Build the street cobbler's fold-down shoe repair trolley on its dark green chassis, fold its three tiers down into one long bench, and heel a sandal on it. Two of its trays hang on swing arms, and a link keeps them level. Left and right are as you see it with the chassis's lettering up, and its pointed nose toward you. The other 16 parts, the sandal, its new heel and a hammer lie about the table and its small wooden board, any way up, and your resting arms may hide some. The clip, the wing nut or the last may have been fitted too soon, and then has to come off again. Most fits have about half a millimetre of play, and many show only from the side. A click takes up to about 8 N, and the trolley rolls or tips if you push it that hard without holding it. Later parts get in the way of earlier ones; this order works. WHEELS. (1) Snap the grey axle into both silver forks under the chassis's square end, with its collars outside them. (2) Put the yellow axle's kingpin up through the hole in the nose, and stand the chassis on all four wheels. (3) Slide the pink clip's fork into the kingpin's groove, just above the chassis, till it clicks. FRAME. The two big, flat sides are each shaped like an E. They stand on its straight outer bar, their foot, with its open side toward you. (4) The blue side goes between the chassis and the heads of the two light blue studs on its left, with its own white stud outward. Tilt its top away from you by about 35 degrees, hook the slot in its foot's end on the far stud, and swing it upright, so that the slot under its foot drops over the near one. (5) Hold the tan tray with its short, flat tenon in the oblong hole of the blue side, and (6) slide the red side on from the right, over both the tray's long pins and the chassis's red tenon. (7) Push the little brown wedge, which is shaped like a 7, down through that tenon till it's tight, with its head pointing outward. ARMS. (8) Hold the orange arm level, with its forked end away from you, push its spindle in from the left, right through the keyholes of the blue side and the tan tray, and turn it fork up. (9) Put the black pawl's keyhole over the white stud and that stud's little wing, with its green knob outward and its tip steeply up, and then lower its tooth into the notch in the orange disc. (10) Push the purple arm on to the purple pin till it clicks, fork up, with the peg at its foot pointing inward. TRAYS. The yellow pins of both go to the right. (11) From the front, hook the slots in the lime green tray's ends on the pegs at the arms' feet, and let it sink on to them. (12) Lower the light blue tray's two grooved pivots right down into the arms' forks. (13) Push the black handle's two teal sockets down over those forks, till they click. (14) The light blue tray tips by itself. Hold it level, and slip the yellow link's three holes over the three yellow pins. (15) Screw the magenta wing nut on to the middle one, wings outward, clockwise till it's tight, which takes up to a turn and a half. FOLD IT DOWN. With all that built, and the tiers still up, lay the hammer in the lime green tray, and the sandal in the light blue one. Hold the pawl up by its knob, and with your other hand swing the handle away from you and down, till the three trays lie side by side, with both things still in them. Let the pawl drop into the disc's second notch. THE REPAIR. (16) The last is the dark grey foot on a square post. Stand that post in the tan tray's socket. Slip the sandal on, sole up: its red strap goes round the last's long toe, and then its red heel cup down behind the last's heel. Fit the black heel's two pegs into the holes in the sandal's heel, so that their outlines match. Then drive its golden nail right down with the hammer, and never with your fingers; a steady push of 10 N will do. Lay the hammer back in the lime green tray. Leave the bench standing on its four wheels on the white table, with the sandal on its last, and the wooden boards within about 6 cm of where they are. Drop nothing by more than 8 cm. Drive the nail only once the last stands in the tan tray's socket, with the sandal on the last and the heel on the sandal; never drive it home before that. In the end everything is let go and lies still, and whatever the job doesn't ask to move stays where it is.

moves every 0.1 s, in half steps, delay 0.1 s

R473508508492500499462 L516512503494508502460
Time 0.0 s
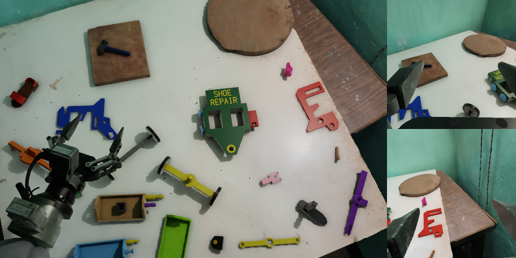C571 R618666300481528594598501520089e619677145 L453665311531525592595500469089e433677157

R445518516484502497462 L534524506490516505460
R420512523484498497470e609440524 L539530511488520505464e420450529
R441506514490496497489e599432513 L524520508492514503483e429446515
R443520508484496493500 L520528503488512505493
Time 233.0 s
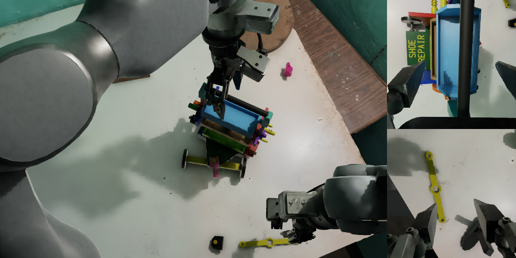C571 R546707262486599497498503600047e615563258 L516674321515594471457480412084e456571275

R501518480505496486500
R498518474503494488500
R496514474503494492500
R497512480502496494500e455496507
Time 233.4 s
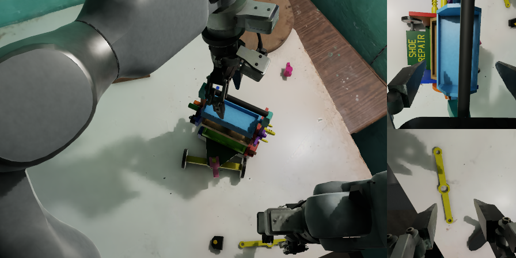C571 R545711258494600499496500600047e602560261 L516673321515595471457480412084e456571275

R497510482500498494500e458494505
R499508488500498494500
R497508488502496494500
R497510486502496494500
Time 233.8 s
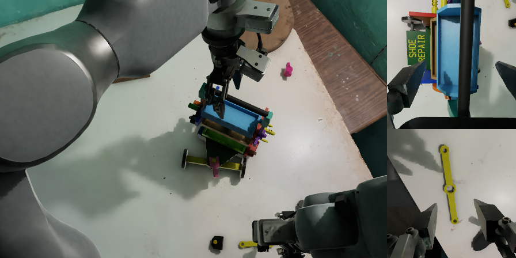C571 R545712255497600500495500600047e596560262 L516673321515594471457480412084e456571275

R499506486
R499502492
hold
hold
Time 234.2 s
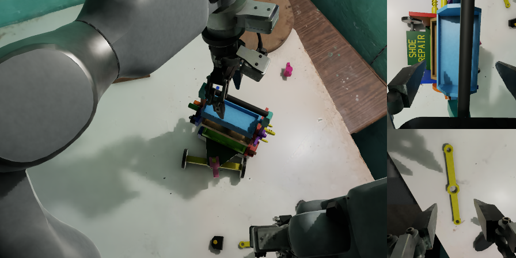C571 R544713254500600501493499600047e592561264 L516673321515594471457480412084e456571275

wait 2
R500528500498500500491
R500550500498500500491
R504554500498500498493
R504542498e508554535
R502534500e518550529
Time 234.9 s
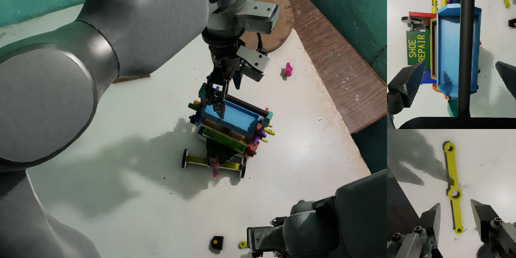C571 R544721254500600500492500600039e589567269 L516673321515594471457480412084e456571275

R496530498
R498524500
R500520502
R500518502
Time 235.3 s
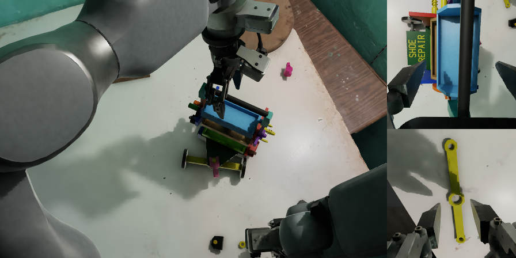C571 R544727253500600500493500600039e591575273 L516673321515594471457480412084e456571275

R500516504e511524511
R502516502e515526511
R498514502
R498510502498500502487
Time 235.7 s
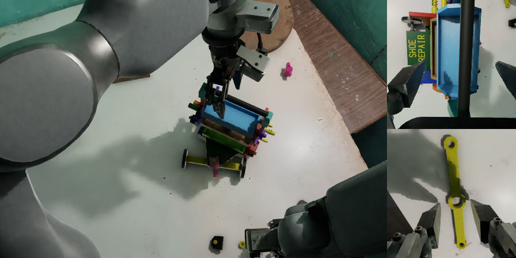C571 R544730253500600500493500600039e591579275 L516673321515594471457480412084e456571275

R500504504500500500487
R502502504500502500465
R500502502500500500471
R500502502500500500480
